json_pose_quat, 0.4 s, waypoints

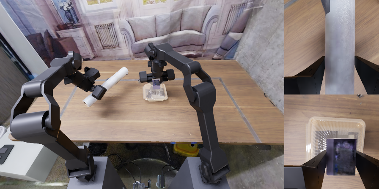R 440 -54 116, 25 1 -97, 9 -100 1, 36. L 343 259 144, 36 -23 -90, -56 -82 -2, 42. Camera -146 5 631, 69 3 -72, 1 -100 -2
{"right": {"position": [0.440, -0.054, 0.116], "rotation": [0.000, -0.991, -0.047, -0.125], "gripper": 0.036}, "left": {"position": [0.343, 0.259, 0.144], "rotation": [0.057, 0.931, -0.290, 0.213], "gripper": 0.042}}

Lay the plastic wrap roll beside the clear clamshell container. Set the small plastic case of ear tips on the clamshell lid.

{"right": {"position": [0.442, -0.052, 0.112], "rotation": [0.000, -0.990, -0.043, -0.131], "gripper": 0.000}, "left": {"position": [0.331, 0.253, 0.150], "rotation": [0.061, 0.941, -0.255, 0.215], "gripper": 0.000}}
